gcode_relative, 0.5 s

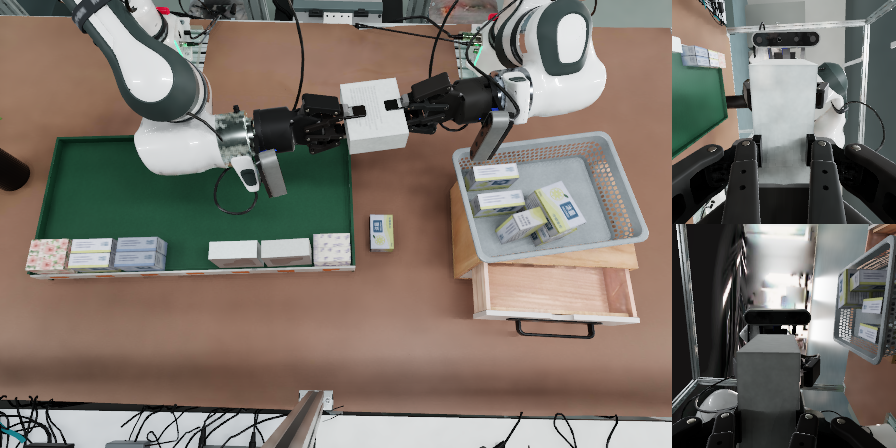R 498 76 486, -17 98 0, 5 1 -100, 40. L 483 130 486, 17 -99 -2, -4 -3 100, 34. Camera 880 48 1071, -32 -1 -95, -2 100 0

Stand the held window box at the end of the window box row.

T1 G91 G1 X0.2 Y-1.2 Z-0.6 A-0.2 B-0.3 C0.2 S0.0
T2 G91 G1 X-3.0 Y34.6 Z-3.4 A3.0 B0.8 C-0.1 S80.2
